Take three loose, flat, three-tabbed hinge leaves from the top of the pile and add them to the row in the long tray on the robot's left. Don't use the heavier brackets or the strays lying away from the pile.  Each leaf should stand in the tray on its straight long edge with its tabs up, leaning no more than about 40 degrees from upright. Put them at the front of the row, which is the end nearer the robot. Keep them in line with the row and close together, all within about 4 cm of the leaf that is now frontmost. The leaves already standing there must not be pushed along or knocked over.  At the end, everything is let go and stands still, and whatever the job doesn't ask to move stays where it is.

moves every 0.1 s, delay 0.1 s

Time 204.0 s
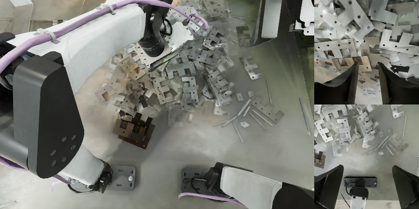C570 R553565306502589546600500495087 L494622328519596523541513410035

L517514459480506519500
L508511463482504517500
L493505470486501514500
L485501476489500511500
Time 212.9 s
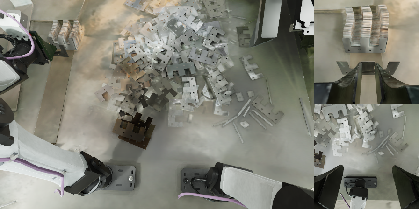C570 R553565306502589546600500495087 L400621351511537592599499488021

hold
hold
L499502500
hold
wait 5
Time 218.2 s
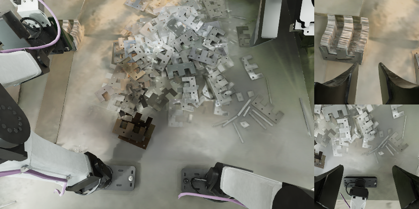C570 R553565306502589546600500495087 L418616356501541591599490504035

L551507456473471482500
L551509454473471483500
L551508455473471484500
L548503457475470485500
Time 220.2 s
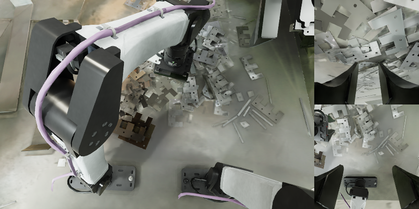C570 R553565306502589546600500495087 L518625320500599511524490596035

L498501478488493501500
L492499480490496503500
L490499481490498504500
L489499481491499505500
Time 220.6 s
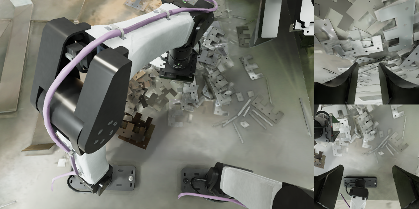C570 R553565306502589546600500495087 L521626319503600507517492598035

L489500481491499505500
L489501482492499505500
L490501484493500504500
L492500488494500503500
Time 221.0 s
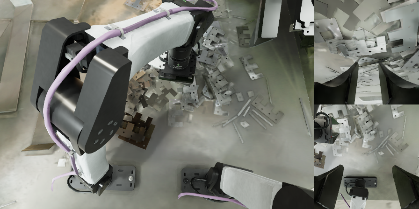C570 R553565306502589546600500495087 L520626317502600503516496599035

L494500491496500502500
L496500495
L498500498
hold
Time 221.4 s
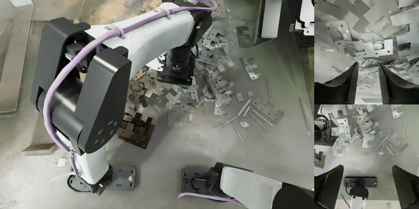C570 R553565306502589546600500495087 L519626314500600499516501599035

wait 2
L501507501502500500500
L502514500503501499500
L502521500504501499500
L503524501505501498500
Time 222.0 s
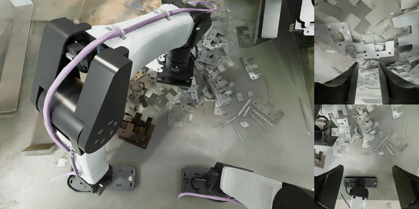C570 R553565306502589546600500495087 L518628313499600498516502599035

L506519505506501497500
L507515508506500497500
L507513508506500497500
L506514507505500498500
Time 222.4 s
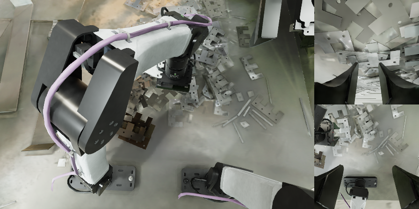C570 R553565306502589546600500495087 L518633313500600499517501599035

L504513505504500499500
L504511505503500499500
L503512504
L502514503
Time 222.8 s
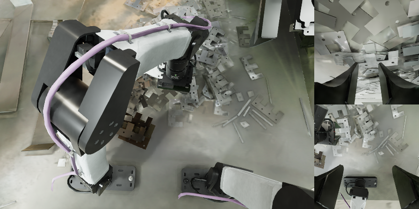C570 R553565306502589546600500495087 L519634313501600501517498599035

L501515502
L501515502
L501514502
L501513503
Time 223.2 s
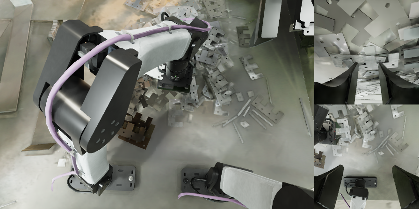C570 R553565306502589546600500495087 L519636314501600501517499599035

L501513502
L501512502
L501511502
L501510502
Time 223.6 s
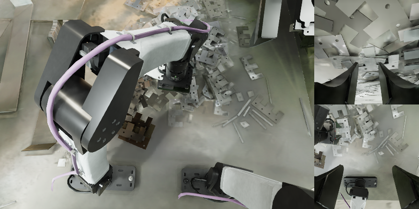C570 R553565306502589546600500495087 L519636314501600501517498599035

L501510502
L501509502
L501505502
L501502502
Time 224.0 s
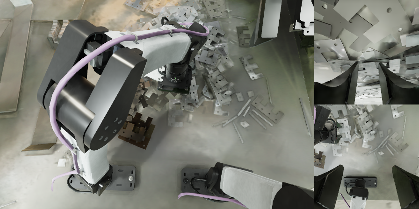C570 R553565306502589546600500495087 L519638314501600501517498599035

L501502502
L501502502
L501502502
L501502502
L501502502
L501502502
L501502502
L500502502
L500502502
L501502502502500500464
L501502502502500500464
L499502500500500501475
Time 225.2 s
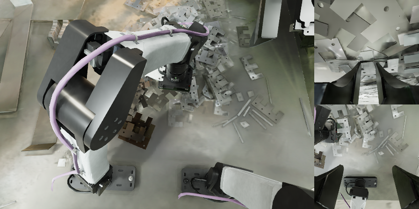C570 R553565306502589546600500495087 L520638314502600503516497599025

L499501499500500501476
L499502499500500501476
L499502499
L499502499
L499501499
L498490499
L498479499
L489467501503505504490
L480454503506509507490
L468449508511516510490
L460446513515521512490
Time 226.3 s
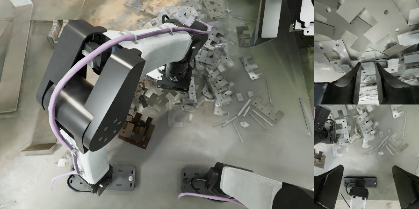C570 R553565306502589546600500495087 L517636314497600504520497598025

L453450515517525514490
L447456516517526516490
L443461514516527519490
L443464514516527520490
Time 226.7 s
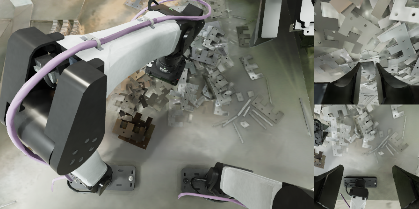C570 R553565306502589546600500495087 L507625318488597520541486590024

L445464516517528519490
L447463520519528518490
L449461522520528518490
L450460524521528518490
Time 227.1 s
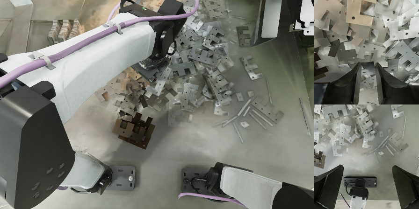C570 R553565306502589546600500495087 L490620319479591534564486576024

L451460527522528517490
L451461528522528518490
L450461529523528518490
L451461530523528518490
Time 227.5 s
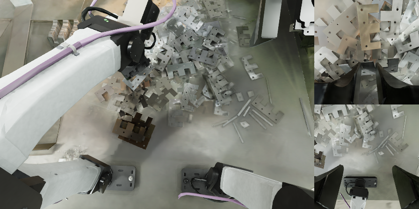C570 R553565306502589546600500495087 L475615322477582552582488556024

L450462531523528517490
L452462533523528516490
L452464534524529516490
L453464535524530516490
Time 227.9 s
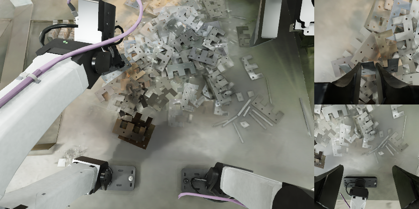C570 R553565306502589546600500495087 L457612326478572565593495537024

L451464537525531516490
L449463539526531516490
L449466539527530516490
L450470539526530516490
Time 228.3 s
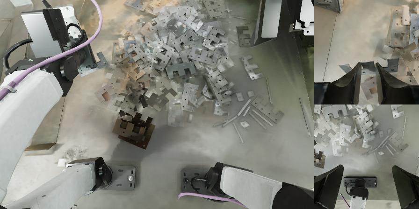C570 R553565306502589546600500495087 L438612331485563576598501518024

L452477537523528516490
L453478536523526516490
L454477535523524516490
L452474536523522516490
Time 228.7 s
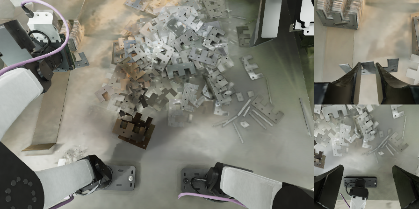C570 R553565306502589546600500495087 L421618336496556583600505502024

L450470537523520516490
L449467538523518517490
L456466534522516516490
L463468529519513515478
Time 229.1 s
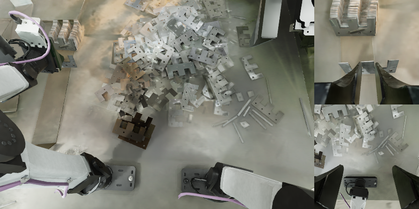C570 R553565306502589546600500495087 L407624342504549587599508491022

L476465524517511513478
L483462520515509512478
L488461517514507511490
L488462516513506510490
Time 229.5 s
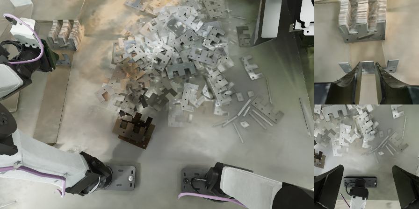C570 R553565306502589546600500495087 L402625345508545589598512485022

L487464515512505510490
L487465514512504510490
L488469512510503509490
L493480507507502506490
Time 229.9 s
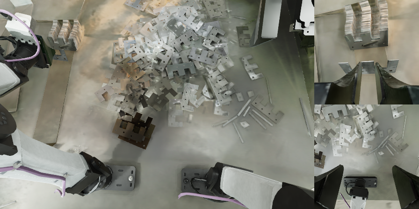C570 R553565306502589546600500495087 L400620347509540591597518483022

L497487503504502503490
L499493501
L500495500
L500497500
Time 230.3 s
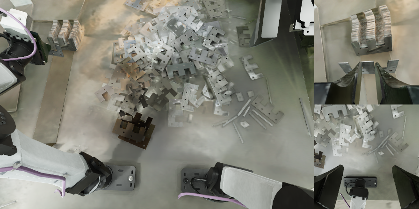C570 R553565306502589546600500495087 L399617349510536593596522482022

L500497500
L500497500
L500497500
L500498500
L500498499
L500498499
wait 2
L500502499
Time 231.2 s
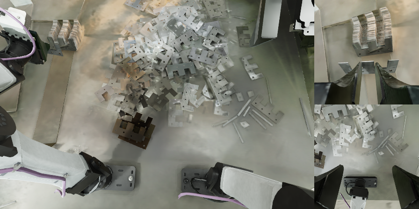C570 R553565306502589546600500495087 L399615349509535593596523482022

L500502499
L500502499
L501507506498498497490
L503512513498498495490
L504519520497497493490
L505528525495496491490
L505531519494496491490
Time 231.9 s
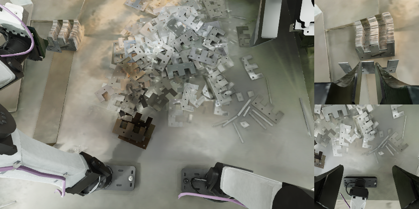C570 R553565306502589546600500495087 L398614352509534594596522483022

L504530517495496492490
L502526516496495493490
L501525517497496494490
L503525517497497495490
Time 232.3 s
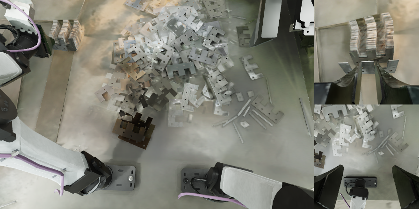C570 R553565306502589546600500495087 L400619357509537593598515485022

L502523514497497496490
L501521513498497497490
L501520511498498497490
L501521510498498497490
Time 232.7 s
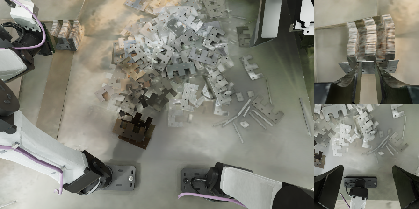C570 R553565306502589546600500495087 L400622360509537592598513485022

L502522509498498497490
L502522507498498498490
L503521505498499498490
L502520504498499498490
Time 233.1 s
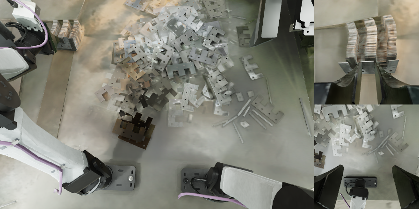C570 R553565306502589546600500495087 L400623362508537592598513486022

L502520504498499498490
L502520503498499498490
L502519503498499498490
L502518503498499498490
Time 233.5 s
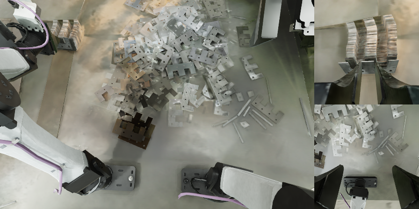C570 R553565306502589546600500495087 L400624362508537592598513486022

L502518503498499498490
L502519503498499497490
L502516502498499498490
L502509501
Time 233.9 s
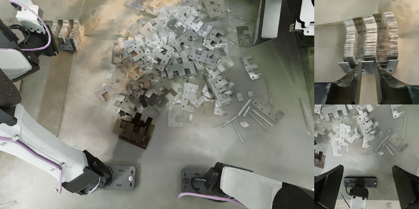C570 R553565306502589546600500495087 L400627362509538592598512486022

hold
hold
hold
hold
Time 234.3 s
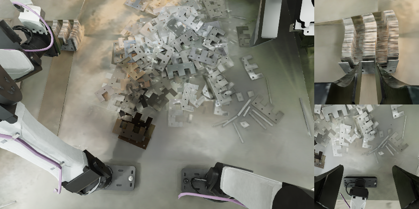C570 R553565306502589546600500495087 L400628363508538592598512487022

L501502499
L501502499
L501502499
L501502499
L501502499
L501502499
L501502499499500499514
L501502499499500499514
L501502499499500499513
L501502499
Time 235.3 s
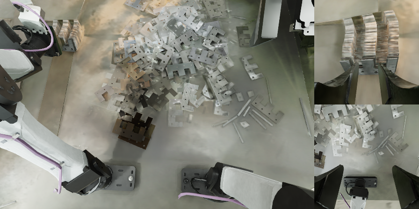C570 R553565306502589546600500495087 L400628363508538592598512487034

L501502499
L501502499
L500499492
L499495485
L499490476
L500483468
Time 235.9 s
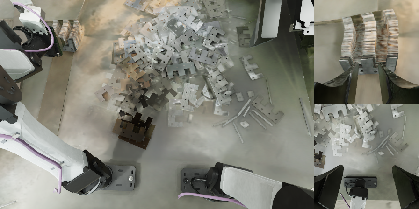C570 R553565306502589546600500495087 L401629362508539592599511487035

L497470465
L496462465502502502500
L499466468502503502500
L503475470500503501500
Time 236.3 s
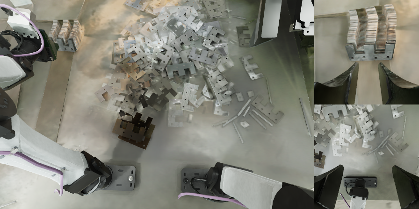C570 R553565306502589546600500495087 L399622354506538592599510489035

L506487478499504500500
L507495485498504500500
L506498489499503500500
L505497490499503501500
